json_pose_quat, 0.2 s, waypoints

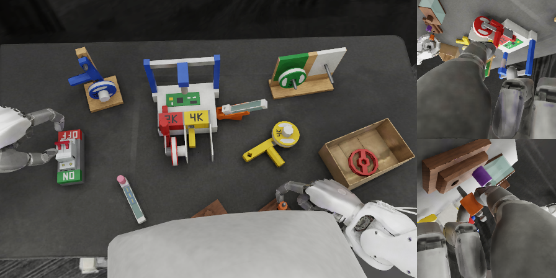R 304 -140 55, -6 79 -61, -100 -10 -3, 16, tips -37 -81 196, -35 -104 194, -16 -72 106, 1 -77 95, 21 -84 84. L 403 314 229, 18 -37 -91, 95 -15 26, 33, tips -46 74 198, -44 116 198, -17 71 106, 1 78 96, 18 81 87. Camera 158 26 840, 37 0 -93, -1 -100 0
{"right": {"position": [0.304, -0.140, 0.055], "rotation": [0.307, -0.667, 0.598, 0.321], "gripper": 0.016, "thumb": [-0.037, -0.081, 0.196], "index": [-0.035, -0.104, 0.194], "middle": [-0.016, -0.072, 0.106], "ring": [0.001, -0.077, 0.095], "little": [0.021, -0.084, 0.084]}, "left": {"position": [0.403, 0.314, 0.229], "rotation": [0.207, 0.758, 0.616, -0.048], "gripper": 0.033, "thumb": [-0.046, 0.074, 0.198], "index": [-0.044, 0.116, 0.198], "middle": [-0.017, 0.071, 0.106], "ring": [0.001, 0.078, 0.096], "little": [0.018, 0.081, 0.087]}}

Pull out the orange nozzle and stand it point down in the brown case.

{"right": {"position": [0.304, -0.139, 0.050], "rotation": [0.314, -0.668, 0.595, 0.316], "gripper": 0.000}, "left": {"rotation": [0.207, 0.759, 0.616, -0.048], "gripper": 0.035}}
